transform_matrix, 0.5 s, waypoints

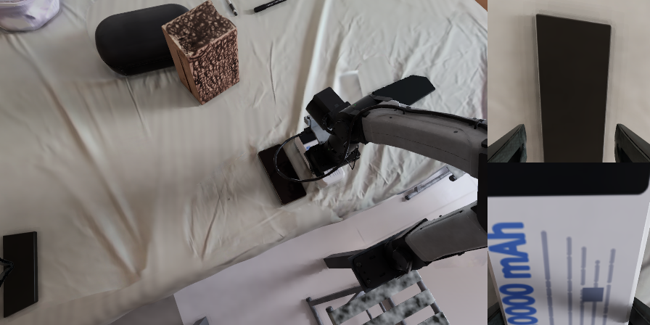R 263 -238 28, 0 0 -100, -1 -100 0, 67. L 328 538 83, 25 -3 -97, -13 -99 0, 62. Camera 119 56 708, 32 -14 -94, -41 -91 0
right matrix: 1.000 -0.005 -0.001 0.263 -0.005 -1.000 -0.002 -0.238 -0.001 0.002 -1.000 0.028; gripper: 0.067
left matrix: 0.959 -0.125 0.252 0.328 -0.121 -0.992 -0.035 0.538 0.255 0.003 -0.967 0.083; gripper: 0.062

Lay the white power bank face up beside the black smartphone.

right matrix: 1.000 -0.005 -0.002 0.263 -0.005 -1.000 -0.002 -0.238 -0.002 0.002 -1.000 0.028; gripper: 0.027
left matrix: 0.961 -0.124 0.248 0.326 -0.117 -0.992 -0.044 0.535 0.251 0.013 -0.968 0.080
